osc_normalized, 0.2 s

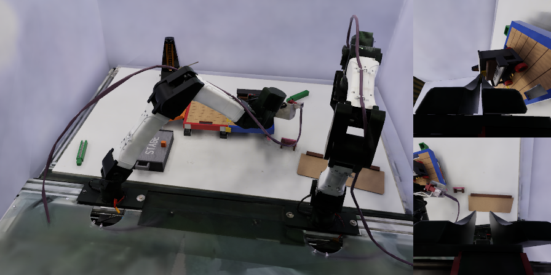R 247 -349 225, 56 -8 -82, -15 -99 -1, 33. L 398 -82 150, 98 3 -18, -17 -2 -98, 0. Camera -714 -79 863, 77 11 -63, 14 -99 0

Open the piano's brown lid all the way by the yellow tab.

[0.000, 0.000, 0.000, 0.000, 0.000, 0.000, 0.25, -0.038, -0.007, 0.004, 0.000, 0.000, 0.000, 1.00]
